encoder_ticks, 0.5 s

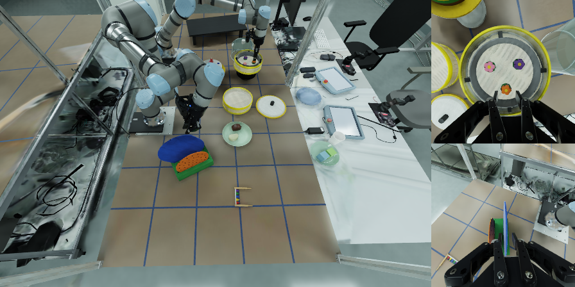R joints 43 -96 100 -86 -117 108, 285 -666 326, -46 -21 -86, -44 90 2, 30. L joints -102 -133 -56 -81 90 -177, 736 92 175, 0 0 -100, 25 97 0, 47. Camera 424 -1125 998, 0 49 -87, 100 -1 -1
2532,960,3191,1071,713,3279,30,893,539,1415,1121,3077,37,47

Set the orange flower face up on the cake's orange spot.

2532,960,3191,1071,713,3279,29,892,528,1385,1161,3077,36,47
